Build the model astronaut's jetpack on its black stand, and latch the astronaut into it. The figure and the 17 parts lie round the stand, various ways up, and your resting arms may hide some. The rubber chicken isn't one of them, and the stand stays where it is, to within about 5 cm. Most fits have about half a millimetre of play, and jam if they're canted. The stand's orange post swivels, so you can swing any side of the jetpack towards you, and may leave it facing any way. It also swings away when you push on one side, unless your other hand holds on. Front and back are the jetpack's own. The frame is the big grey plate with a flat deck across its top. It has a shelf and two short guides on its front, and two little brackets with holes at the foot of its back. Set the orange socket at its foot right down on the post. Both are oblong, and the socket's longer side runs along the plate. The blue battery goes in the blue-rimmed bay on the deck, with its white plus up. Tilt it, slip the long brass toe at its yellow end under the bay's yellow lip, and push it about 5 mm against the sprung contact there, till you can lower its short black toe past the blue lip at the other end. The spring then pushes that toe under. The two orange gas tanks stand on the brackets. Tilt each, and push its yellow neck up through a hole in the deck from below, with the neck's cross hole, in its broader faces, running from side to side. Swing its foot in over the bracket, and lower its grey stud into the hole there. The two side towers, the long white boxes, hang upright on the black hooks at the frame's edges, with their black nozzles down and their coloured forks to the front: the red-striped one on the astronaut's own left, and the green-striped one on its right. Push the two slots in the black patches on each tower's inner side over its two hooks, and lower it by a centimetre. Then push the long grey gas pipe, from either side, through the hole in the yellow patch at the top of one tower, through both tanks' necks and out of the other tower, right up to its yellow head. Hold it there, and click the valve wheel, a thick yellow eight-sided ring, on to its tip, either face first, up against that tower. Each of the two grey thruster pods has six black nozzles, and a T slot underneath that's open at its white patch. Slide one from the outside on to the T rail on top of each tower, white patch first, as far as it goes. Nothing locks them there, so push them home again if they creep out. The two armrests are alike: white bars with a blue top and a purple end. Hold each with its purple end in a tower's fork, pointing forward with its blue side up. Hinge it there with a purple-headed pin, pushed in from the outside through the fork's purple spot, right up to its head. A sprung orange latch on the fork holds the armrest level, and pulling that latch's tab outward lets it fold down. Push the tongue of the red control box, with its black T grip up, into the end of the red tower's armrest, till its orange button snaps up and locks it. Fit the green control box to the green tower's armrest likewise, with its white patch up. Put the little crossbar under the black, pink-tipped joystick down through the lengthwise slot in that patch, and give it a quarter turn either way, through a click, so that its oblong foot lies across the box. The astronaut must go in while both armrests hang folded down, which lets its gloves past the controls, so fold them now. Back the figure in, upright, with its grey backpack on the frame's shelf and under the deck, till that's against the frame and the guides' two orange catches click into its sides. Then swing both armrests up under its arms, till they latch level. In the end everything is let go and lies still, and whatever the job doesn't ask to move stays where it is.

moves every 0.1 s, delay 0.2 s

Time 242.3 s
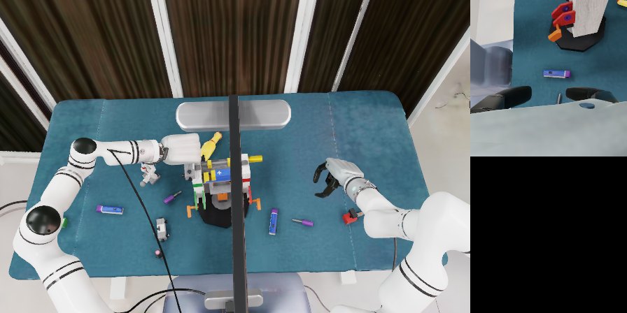C560 R557750364436576489503516599039e587643297 L465746384497597526599500511036e407678310

L504501498
L503500499
L503500500
L502500500
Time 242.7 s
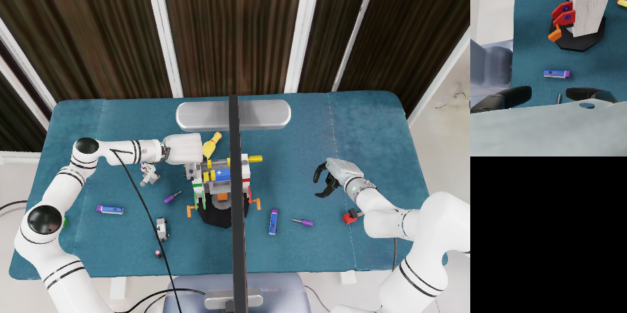C560 R557750364436576489503516599039e587643297 L466746385497597526599500511036e407678310

hold
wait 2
L503500500
L506499500500501500490
L507499500
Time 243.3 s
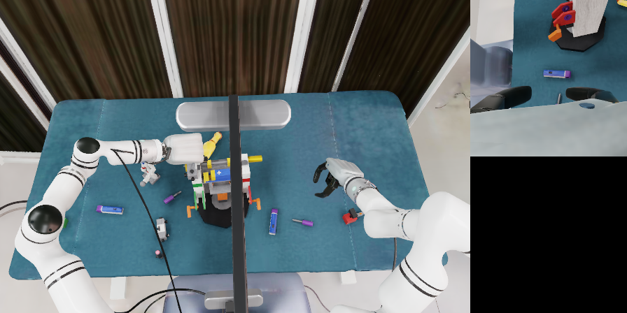C560 R557750364436576489503516599039e587643297 L466746385497597526599500511036e407678310

L506500501
L507501500
L508501499
L507500498
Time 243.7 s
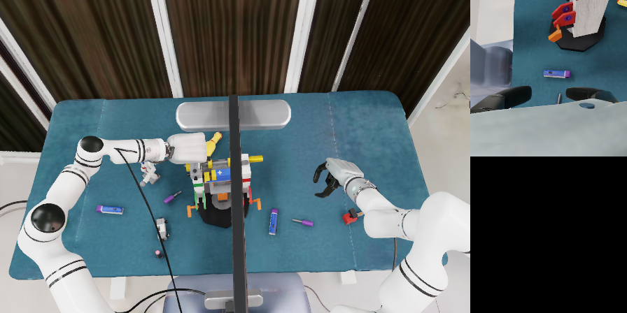C560 R557750364436576489503516599039e587643297 L469746385498597526600500510036e408678311

L505500497
L505500496
L505499497
L505499497
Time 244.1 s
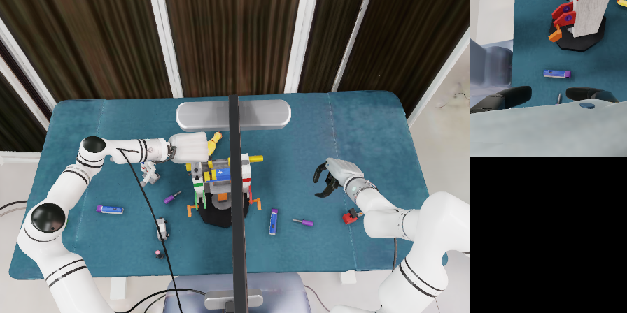C560 R557750364436576489503516599039e587643297 L469746386497596526599501511036e409678311

L505499498
L505500498
L502500498
L499500498
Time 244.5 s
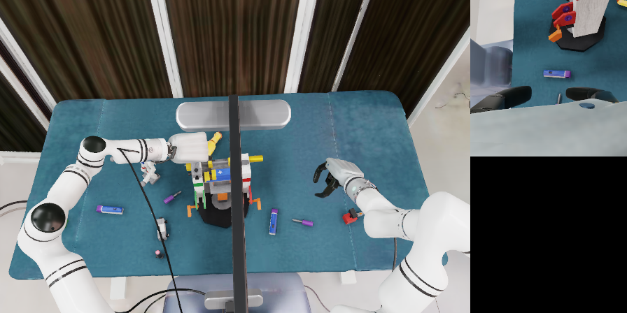C560 R557750364436576489503516599039e587643297 L469746386496596526599501510036e409678311

L498501498
L498501499
hold
hold
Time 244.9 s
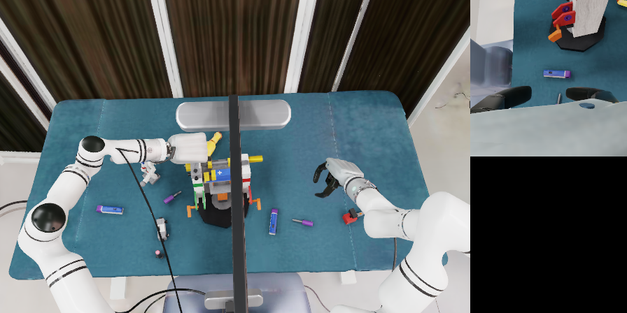C560 R557750364436576489503516599039e587643297 L469746385497597526600500510036e409678311

hold
L500500499499500499533
L500500500499500500533
L500500500500500500525
L500500500501500500507
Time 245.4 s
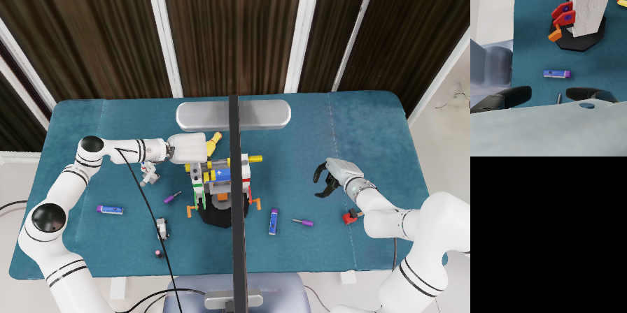C560 R557750364436576489503516599039e587643297 L469746385498597525600500510044e409679311

hold
L499499501
L500499501
L500489499
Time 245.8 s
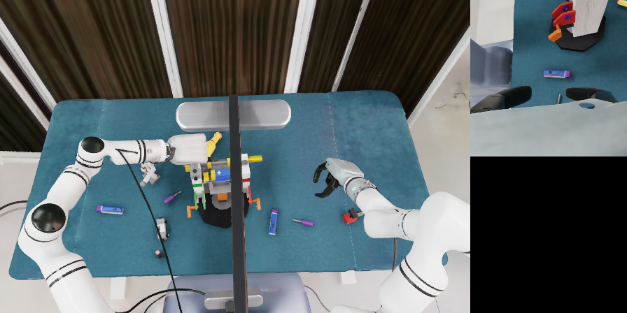C560 R557750364436576489503516599039e587643297 L469747385498597526600500509055e408678311

L501478496500501501500
L502473494
L502474493
L493481483501500500500
L486486474502499500500
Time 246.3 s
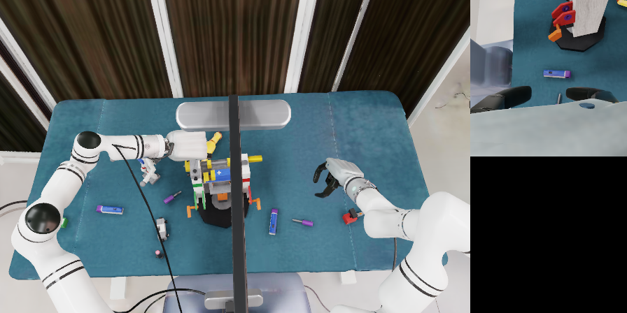C560 R557750364436576489503516599039e587643297 L469739383498597525600500509055e407673309

L483492474
L482503477501498500496
L480513476502498500500
L477520473
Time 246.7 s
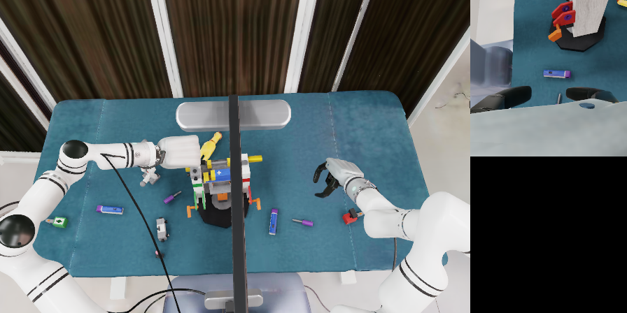C560 R557750364436576489503516599039e587643297 L465734374497596527600500510056e401666300

L486513483
L487516486499498500495
L485522485500498500495
L481529481e483516486
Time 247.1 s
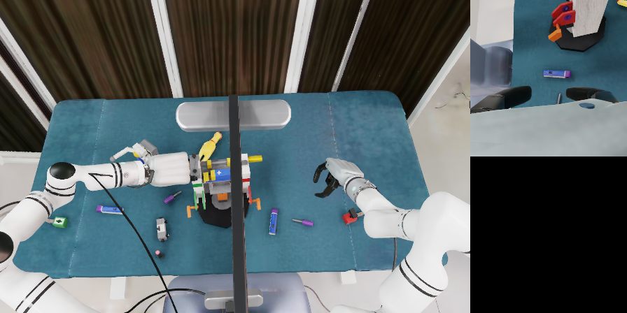C560 R557750364436576489503516599039e587643297 L458740366497596528599500512056e394667293

L489519487
L492522490499499500500
L490528490
L487535487498499500500
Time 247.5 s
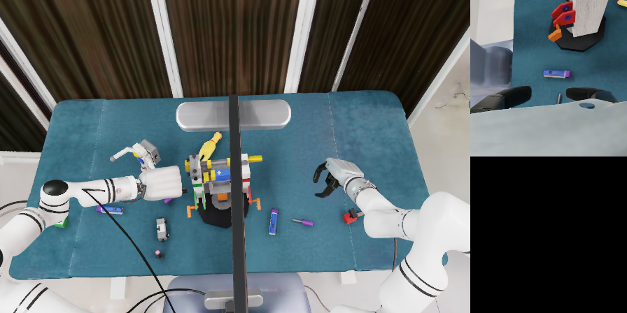C560 R557750364436576489503516599039e587643297 L452748361496596528599500514054e390671288

L491524490
L492525493
L491531493
L489538490
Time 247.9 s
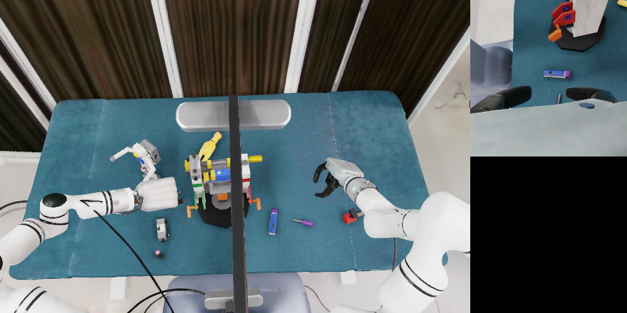C560 R557750364436576489503516599039e587643297 L448758357495596528599501515054e387677287

L494525493
L494525494499499499500e496524495
L492531495e496531494
L490538493
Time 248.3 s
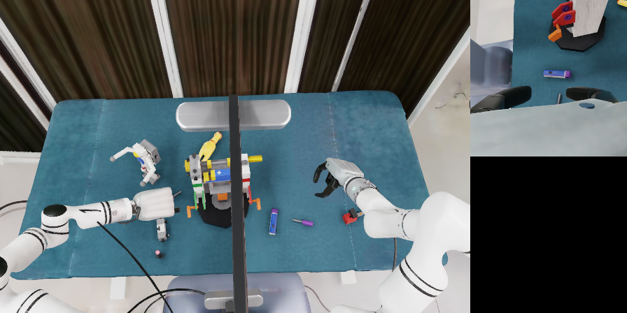C560 R557750364436576489503516599039e587643297 L445770355495596527599501515054e386686286

L496524496
L497525496
L496528497500500499500
L495530496
